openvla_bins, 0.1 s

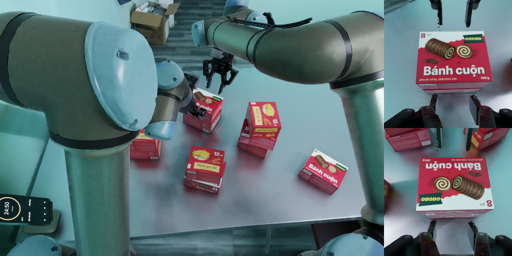R 88 -155 1086, -22 84 49, -86 -41 32, 48. L 2 -51 1000, 22 26 94, 86 41 -31, 48. Camera 884, 0 -61 -79

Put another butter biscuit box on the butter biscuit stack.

129 124 126 128 128 128 141 127 127 124 128 128 128 139
